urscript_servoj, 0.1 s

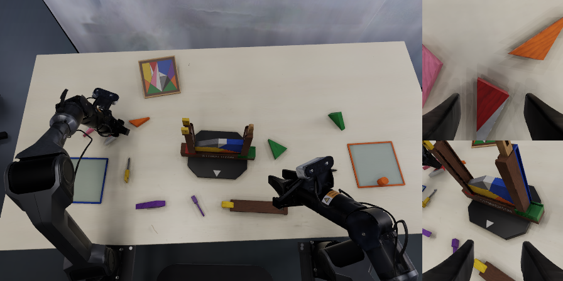R joints 17 41 -28 34 41 -17, 180 -156 224, 56 54 -63, 40 -84 -36, 38. L joints 12 116 -71 -15 40 43, 411 316 45, 24 -12 -96, -42 -91 1, 52. Camera 7 6 907, 37 0 -93, -3 -100 -1
servoj([0.2939, 0.7078, -0.4924, 0.6001, 0.7069, -0.2975]) # right
rq_move(157) # right
servoj([0.2041, 2.0231, -1.2382, -0.2659, 0.7018, 0.7495]) # left
rq_move(121) # left

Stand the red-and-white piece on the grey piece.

rq_move(155) # right
servoj([0.1983, 2.0563, -1.2254, -0.2852, 0.6506, 0.7748]) # left
rq_move(120) # left
